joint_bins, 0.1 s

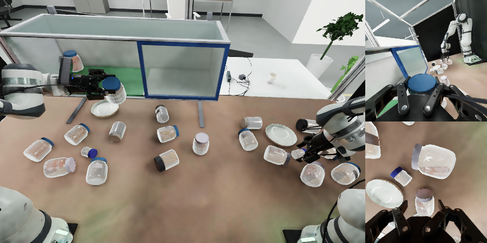R joints -14 -13 4 -164 44 152 64, 367 -561 112, 16 29 -94, -91 41 -3, 88. L joints -13 -15 17 -144 -88 105 150, 481 322 411, 24 -96 -11, -92 -19 -34, 73. Camera -144 34 822, 71 -1 -71, 2 -100 3

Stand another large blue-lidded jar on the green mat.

128 128 128 128 128 128 128 255 128 134 128 132 121 126 128 179
